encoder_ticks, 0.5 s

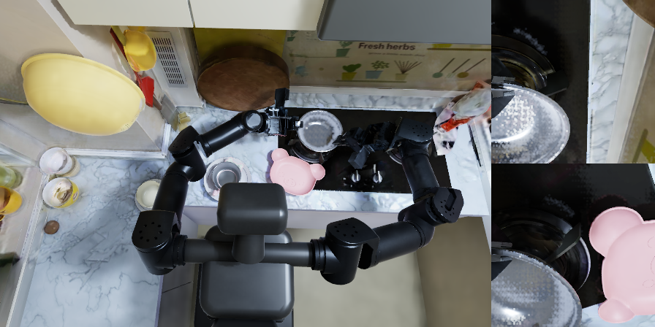R joints -44 -67 50 -72 26 -61 40, 454 -356 98, 24 51 -83, 44 71 56, 8. L joints -64 1 -73 -58 120 33 34, 524 -202 101, 31 -61 -73, -23 -79 57, 9. Camera -22 7 1172, 33 1 -95, 3 -100 0
1550,1283,2619,1234,2340,1355,2508,8,1323,2056,1219,1392,3414,2420,2437,9

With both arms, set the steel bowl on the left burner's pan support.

1551,1287,2618,1239,2343,1353,2505,0,1316,2056,1203,1397,3421,2418,2429,0
